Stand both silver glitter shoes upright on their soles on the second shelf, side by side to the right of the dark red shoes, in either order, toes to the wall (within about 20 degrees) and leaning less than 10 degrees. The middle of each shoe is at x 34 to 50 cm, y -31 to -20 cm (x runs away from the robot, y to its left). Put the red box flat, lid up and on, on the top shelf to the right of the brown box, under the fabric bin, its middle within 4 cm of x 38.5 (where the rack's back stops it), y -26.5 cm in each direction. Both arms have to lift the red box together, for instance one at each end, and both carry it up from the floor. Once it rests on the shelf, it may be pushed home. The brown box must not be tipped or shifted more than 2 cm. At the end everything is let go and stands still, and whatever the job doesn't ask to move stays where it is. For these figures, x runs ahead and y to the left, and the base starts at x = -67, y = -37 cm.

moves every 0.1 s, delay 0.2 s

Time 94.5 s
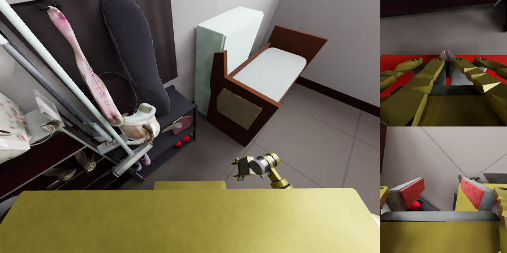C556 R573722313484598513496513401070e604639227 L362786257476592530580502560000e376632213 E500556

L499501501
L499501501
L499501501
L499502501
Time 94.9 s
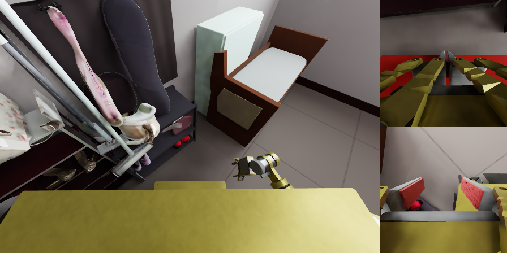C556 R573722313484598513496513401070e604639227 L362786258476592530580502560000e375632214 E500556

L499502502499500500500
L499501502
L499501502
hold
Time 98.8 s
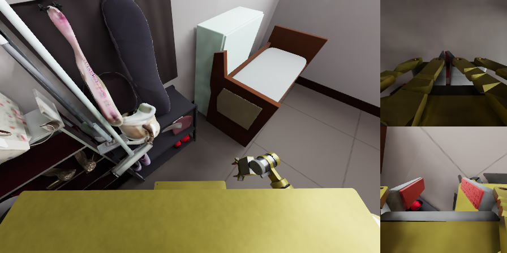C556 R573722313484598513496513401070e604639227 L360798260489599512580502561000e376636245 E500556

L501502498
L501502498
L501502498
L501502499
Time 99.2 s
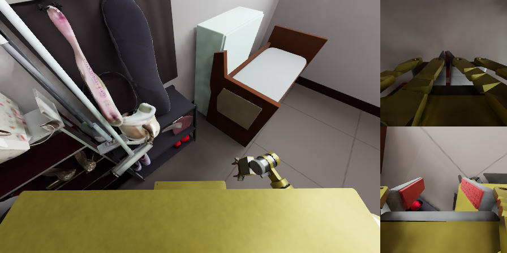C556 R573722313484598513496513401070e604639227 L361799260489599512580501561000e377636246 E500556

hold
hold
hold
hold
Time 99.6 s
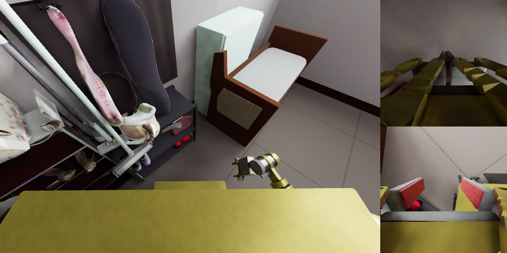C556 R573722313484598513496513401070e604639227 L361799259489599512579501561000e378637247 E500556

hold
hold
hold
hold
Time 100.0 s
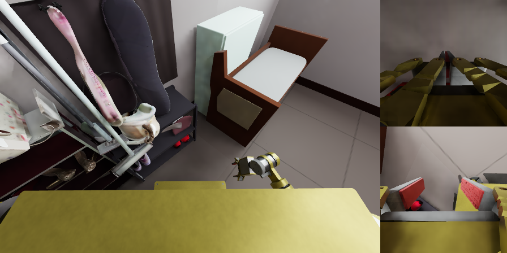C556 R573722313484598513496513401070e604639227 L361799259489599512580501561000e379637247 E500556

hold
hold
hold
hold
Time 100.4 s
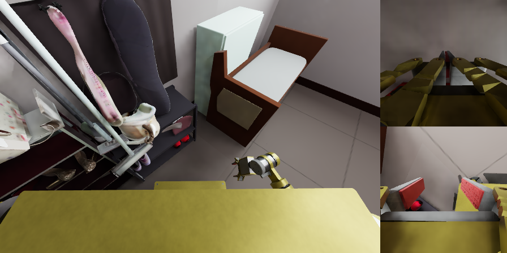C556 R573722313484598513496513401070e604639227 L361799259489599512580501561000e379637247 E500556

Le500500502
L500501499501501501500e500501495
L502500498503503502500e499501485
L504499496504503502500e498501476
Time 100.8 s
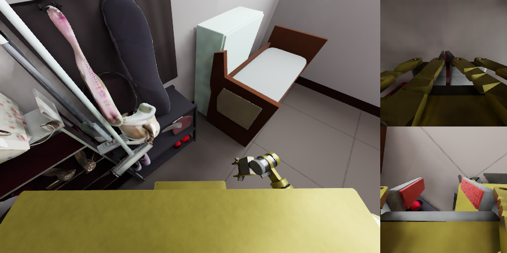C556 R573722313484598513496513401070e604639227 L361799260488598514580501560000e379637244 E500556

L507497493505503503500e499501469
L508494491506503504500e498499463
L511490488506503504500e498497458
L513485486507502504500e497494455
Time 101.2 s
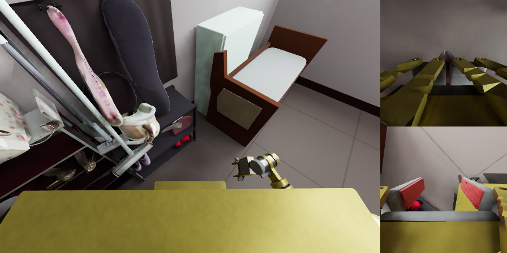C556 R573722313484598513496513401070e604639227 L364797258484596523583501556000e378636232 E500556

L515480483507501504500e496490453
L517475480506501503500e496487452
L516471479506499503500e496484453
L514468479505498503500e497483457
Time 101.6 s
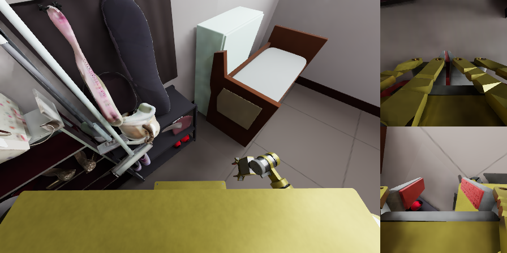C556 R573722313484598513496513401070e604639227 L369788253479592532584500554000e377633216 E500556

L514467479504497502500e497481460
L511468479503496502500e497481465
L510470481502497502500e498483471
L507474484502497501500e498485476
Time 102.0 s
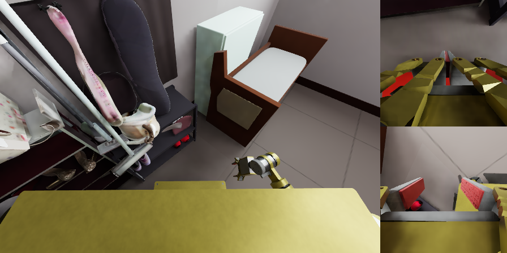C556 R573722313484598513496513401070e604639227 L373773245473589537581501558000e375625198 E500556

L505481487502497501500e499488483
L504489493e500494491
L504496498e500497496
L502498499
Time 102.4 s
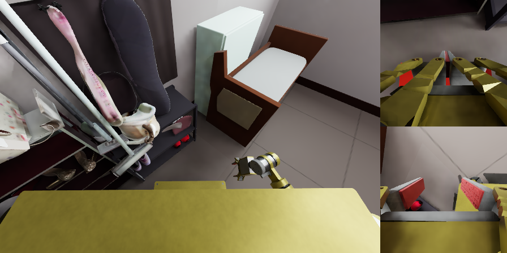C556 R573722313484598513496513401070e604639227 L375766240470588538580501560000e375620191 E500556

L502499500
L502499500
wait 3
B496497500
B493493500
B489490500
B487488499
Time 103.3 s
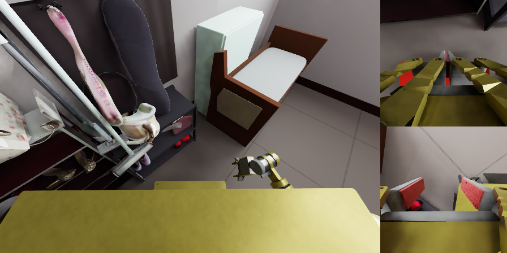C556 R573722312484598513496513401070e604639226 L375766240470588538580501560000e375620190 E500556

B486487499
B490491500
B494494500
hold
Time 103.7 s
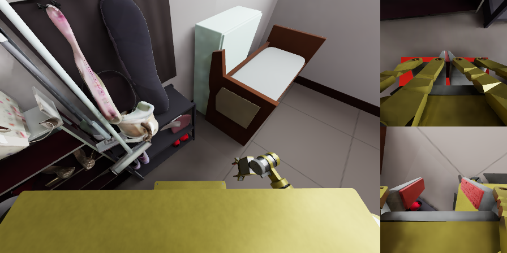C556 R577725307483598513498513401070e608642222 L380769232470588537579501561000e380623182 E500556

hold
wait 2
L500507500
L500512500
L501513500
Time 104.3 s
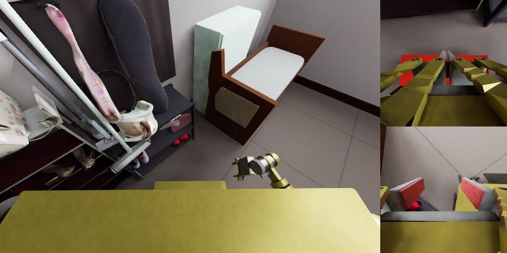C557 R571725307483598513498513401070e603642222 L374770231469588537579502561000e375624183 E500556

L501512501
L501511501
L500509501
L500506501
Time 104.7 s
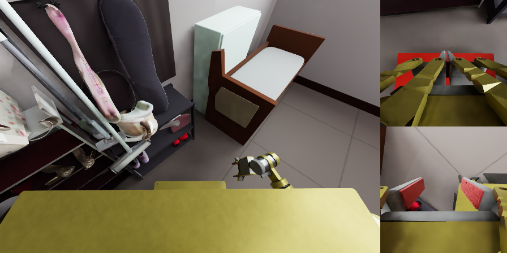C557 R571725307483598513498513401071e603642222 L374775231469588537579501561000e378627186 E500556

L500506501
L501507500
L501507500
L500506501
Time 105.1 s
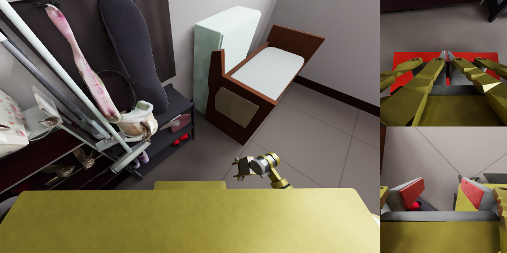C557 R571725307483598513498513401071e603642222 L374777231469588537579501561000e379629189 E500556

L500505501
L501505501
L501505501
L500505500
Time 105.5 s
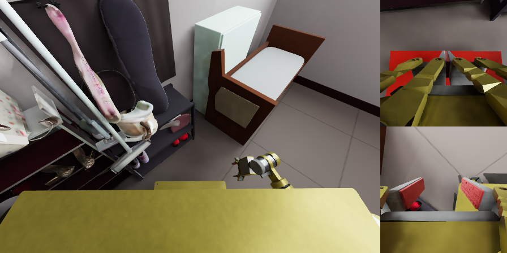C557 R571725307483598513498513401071e603642222 L374780231469588537579501561000e380630191 E500556

L500504500
L500503501
L500502501
L500502500
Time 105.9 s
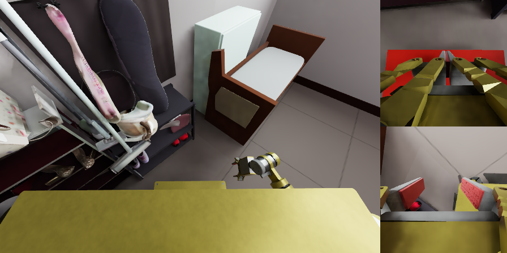C557 R571725307483598513498513401071e603642222 L374781231469588537579501561000e382632193 E500556

L500503500
L500503500
L500503500
L500503500
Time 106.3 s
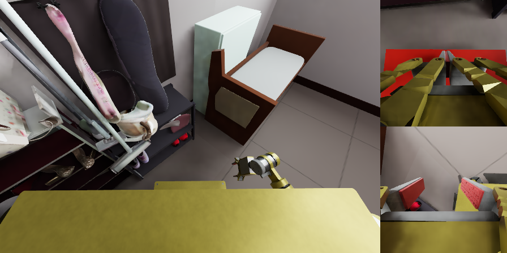C557 R571725307483598513498513401071e603642222 L374782231469588537579501561000e382632194 E500556

L500503501
L500503501
L500502500
L500502500
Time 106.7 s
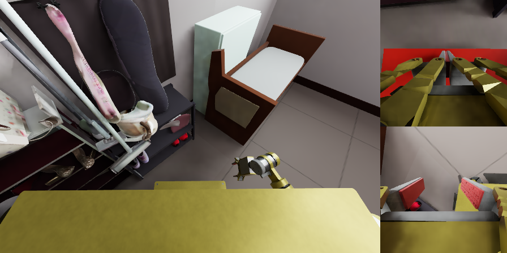C557 R571725307483598513498513401071e603642222 L374783231470588537579501561000e383633195 E500556

L500503500
L500503500
L501502501
hold
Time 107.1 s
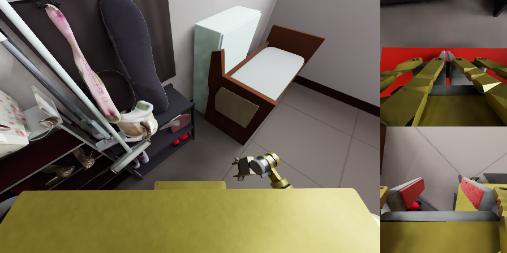C557 R571725307483598513498513401071e603642222 L374784231470588537579501561000e383634196 E500556

hold
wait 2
L500502500
L500503499
L500503500
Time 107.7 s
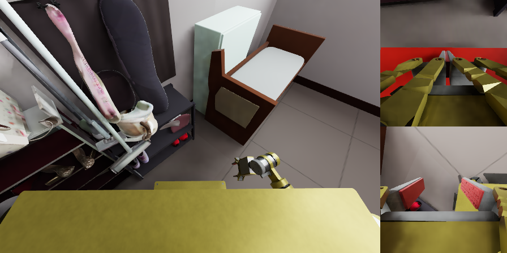C557 R571725307483598513498513401071e603642222 L374785231470588537579501561000e384634197 E500556

L500502500
L500501500
L500502500
L500502500
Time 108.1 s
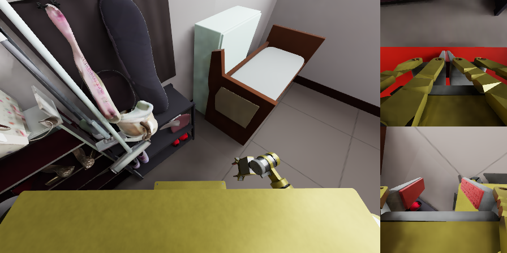C557 R571725307483598513498513401071e603642222 L374785231470588537579501561000e385635198 E500556

L500502501
L499503500
L500503500
L499501502
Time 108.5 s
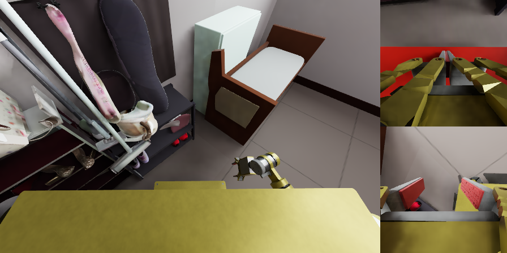C557 R571725307483598513498513401071e603642222 L374786231469588537579501561000e385635199 E500556

L497500504
L496499506
L495499506
L495500506
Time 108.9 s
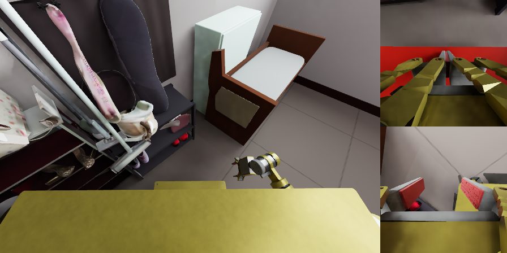C557 R571725307483598513498513401071e603642222 L374786232470588537579502561000e384635199 E500556

L495500505
L496500505
L497500504
L497501503
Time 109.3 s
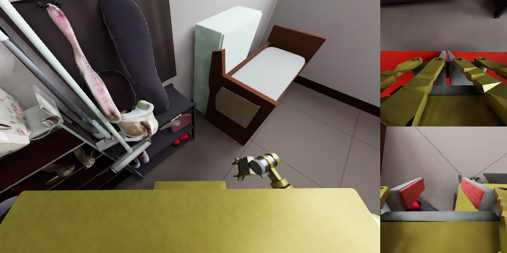C557 R571725307483598513497513401071e603642222 L372785236470588537579501561000e382635199 E500556

L497501503499500500500
L497501503
L496501503
L497501503
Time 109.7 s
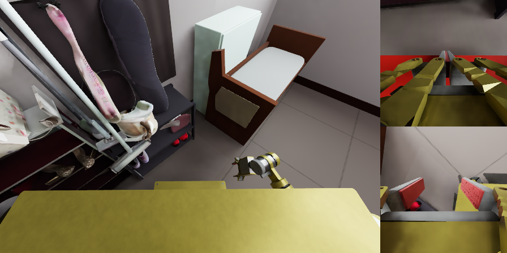C557 R571725307483598513498513401071e603642222 L371785237470588537579501561000e381634199 E500556

L498501503499500499500
L498501502
L497500501
L498501501
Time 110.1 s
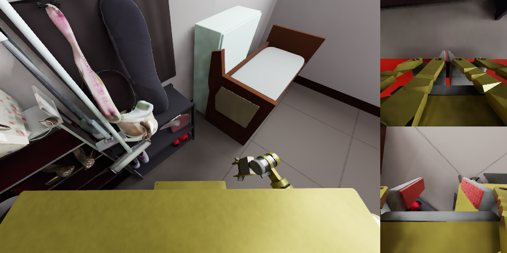C557 R571725307483598513498513401071e603642222 L370785239471589536579501561000e380634199 E500556

L498501501
L498501502
L498501502
L499501501499500499500
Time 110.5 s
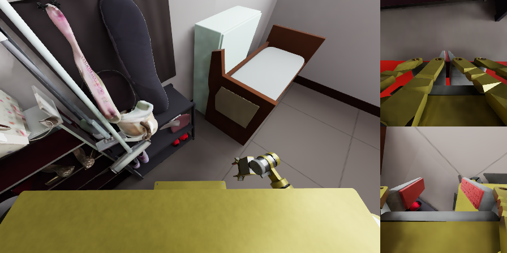C557 R571725307483598513498513401071e603642222 L370785239471589536579501561000e379634199 E500556

L499502501
L497501502
L498501501
L498502501
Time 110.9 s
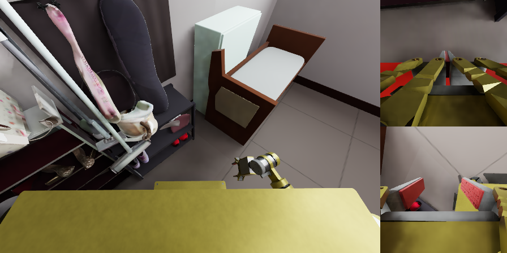C557 R571725307483598513498513401071e603642222 L369785239472589535579501561000e378634199 E500556

L498501502
hold
hold
hold
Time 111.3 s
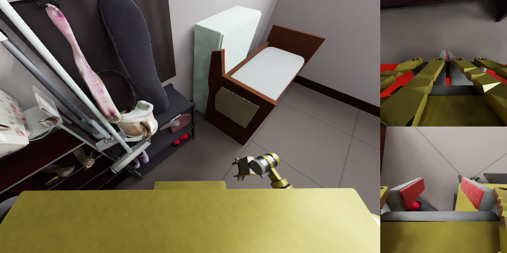C557 R571725307483598513498513401071e603642222 L368785240472589535579501561000e378633199 E500556

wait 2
L502496497
L504491494
L503494495
L503499495
L504500494
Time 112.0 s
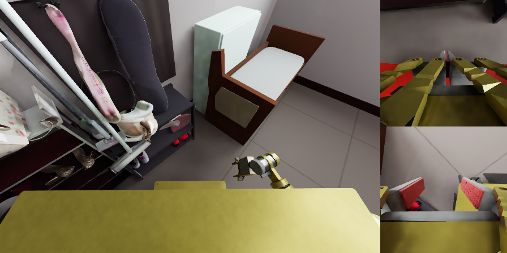C557 R571725307483598513498513401071e603642222 L369783239472589535579501561000e377632197 E500556

L505499494
L505499494
L504500494
L502500496
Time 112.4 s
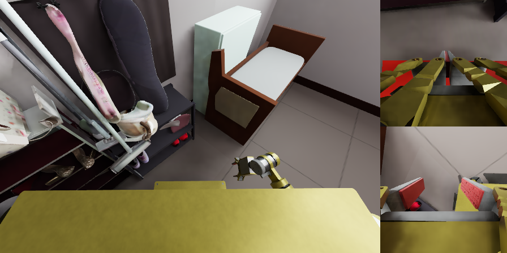C557 R571725307483598513498513401071e603642222 L370783237471589535579501561000e377632196 E500556

L502501497
L503501496
L503501496
L503501497
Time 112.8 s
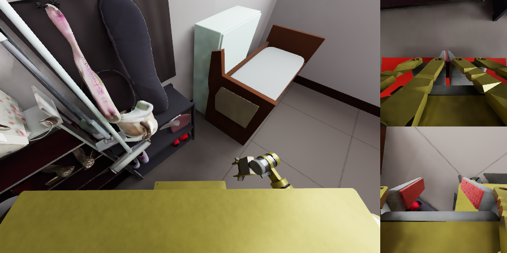C557 R571725307483598513498513401071e603642222 L372783236471589536579501561000e378632195 E500556

L503500497
L502500497
L502501497
L501501498
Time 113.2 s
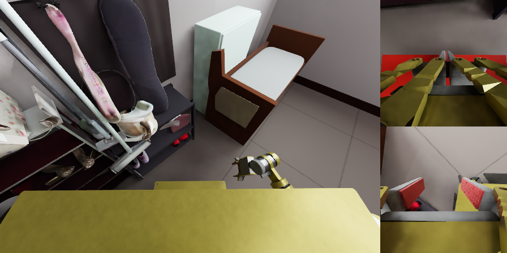C557 R571725307483598513498513401071e603642222 L372783235471589536579501561000e379632195 E500556

L501501498
L502501498
L502500499
L501501500
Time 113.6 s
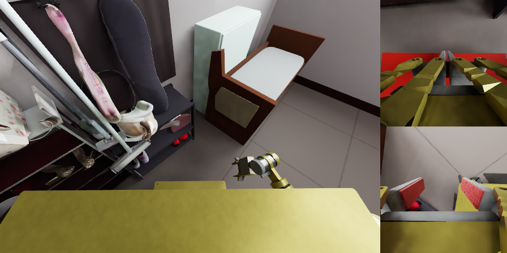C557 R571725307483598513498513401071e603642222 L373783234471589536579501561000e379632194 E500556

L500503499
L500503500
L500502500
L500503500
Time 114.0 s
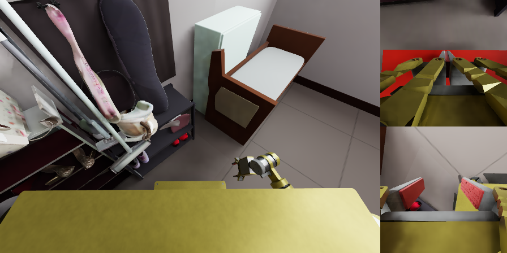C557 R571725307483598513498513401071e603642222 L373784233471589535579501561000e380632195 E500556

L501503500
L501502500
hold
hold
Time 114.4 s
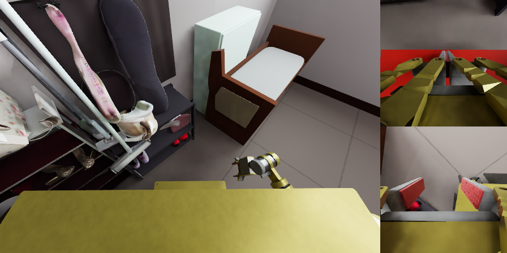C557 R571725307483598513498513401071e603642222 L373784233471589535579501561000e381633196 E500556

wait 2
L499502500
L499504501
L500503501
hold
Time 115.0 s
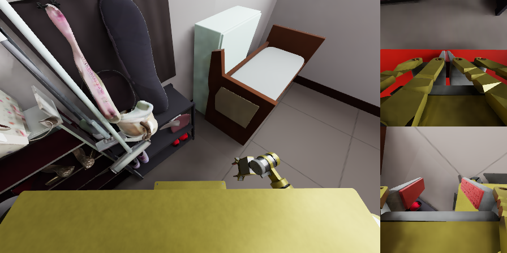C557 R571725307483598513498513401071e603642222 L373785233471589535579501561000e381633197 E500556

L500502500
L500502500
L500502500
hold
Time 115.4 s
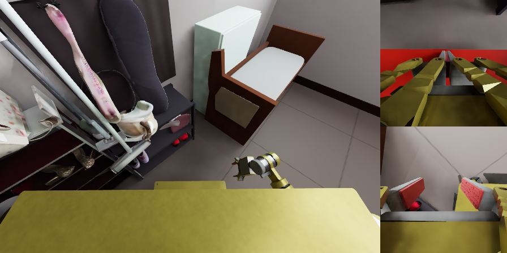C557 R571725307483598513498513401071e603642222 L373786233471589535579501561000e382634198 E500556

L500502500
L500502500
L499501502
L497500504
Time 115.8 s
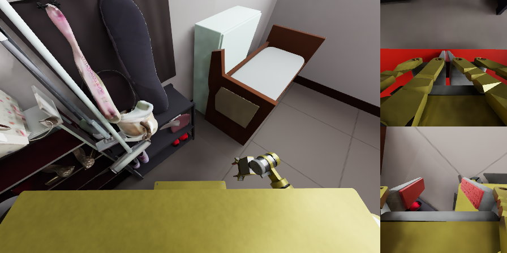C557 R571725307483598513498513401071e603642222 L373786233471589535579501561000e382634198 E500556

L496500505
L496500506
L498500504
L497501503
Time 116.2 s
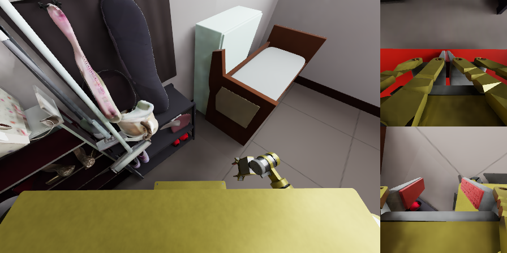C557 R571725308483598513498513401071e603642223 L373786234471589535579501561000e381634198 E500556

L496501504 B499499494
L496500505 B499499492
L497500504 B499499489
L497501503 B499499487
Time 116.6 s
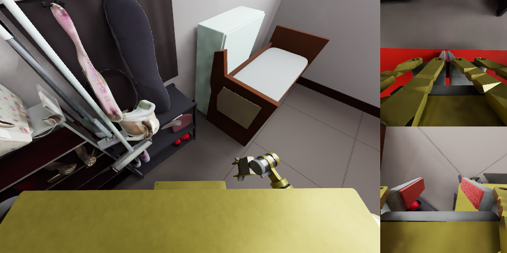C557 R571725307483598513498513401071e603642222 L372786236472589535579501561000e380634198 E500556

L497501503499500500500 B499499485
L496501503 B499499484
L496501502 B499499482
L497501501 B499499481
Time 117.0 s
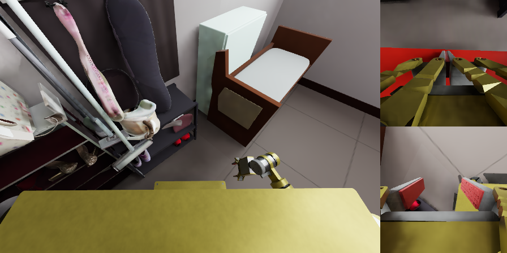C557 R571725307483598513498513401071e603642222 L372786238472590535579500561000e379634198 E500556

L497501501 B499499479
L497501501 B499499477
L497501501 B499499475
L497502501 B499499472
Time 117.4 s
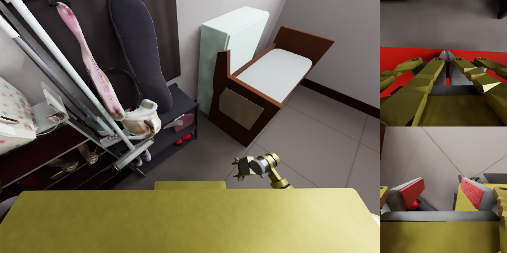C556 R574723305483598513498513401071e606640220 L374784238472589535579500561000e381632196 E500556

L500500500 B500500500
L500500500 B500500500
L500501503
hold
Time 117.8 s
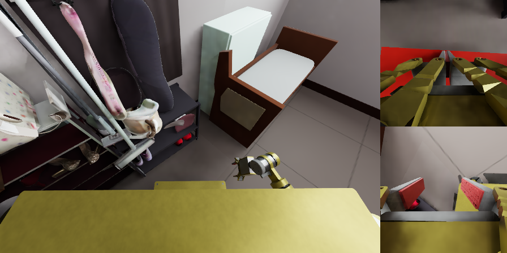C556 R574723304483598513497513401071e606640219 L373784238472590535579501561000e381632197 E500556

hold
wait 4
L500495500
L500490500
L502488497500501499500
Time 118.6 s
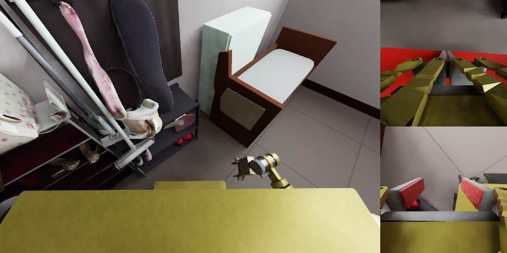C556 R574723305483598513498513401071e606640219 L373783238472589535579501561000e380631196 E500556

L504488496
L504489494500502500500
L503494496
L504494496
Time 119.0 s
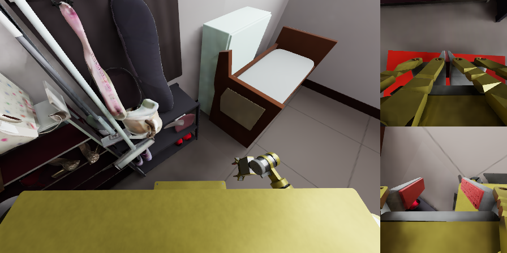C556 R574723305483598513498513401071e606640219 L374778237473589536580501560000e377628191 E500556

L506491495499502499500
L506490493499503499500
L503492495
L503497497
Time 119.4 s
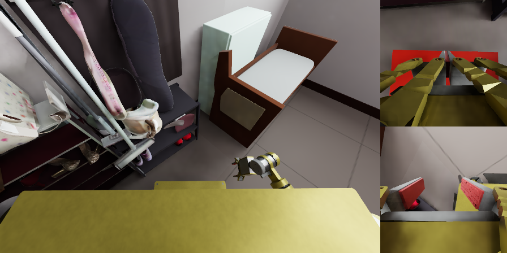C556 R574723305483598513498513401071e606640219 L376774235475590536582500557000e375626188 E500556

hold
hold
hold
L501500496500504500500
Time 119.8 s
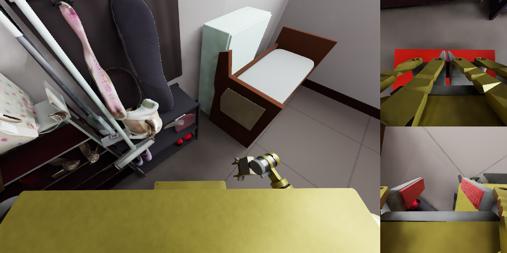C556 R574723305483598513498513401071e606640219 L376773234475590536583501556000e374624186 E500556

L502500493500506500500
L503501492500506500500
L503501493500506500500
L502500493500505500500
L502500494500504500500
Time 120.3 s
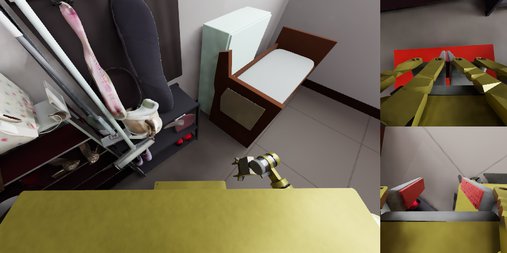C556 R574723305483598513498513401071e606640219 L378773232478590538587500549000e373624185 E500556

L502501495500503500500
L502501496500503500500
L501500496500503500500
L501500496500503500500
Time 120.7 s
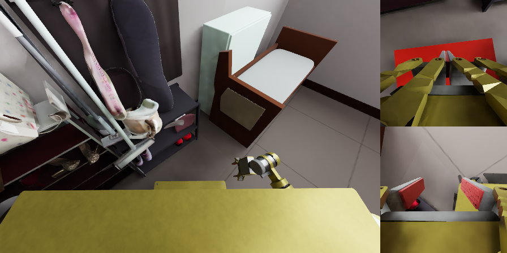C556 R574723305483598513498513401071e606640219 L378773230480590539590500544000e372623185 E500556

L501501496
L501501496500502500500
L502500497500503500500
L502500497
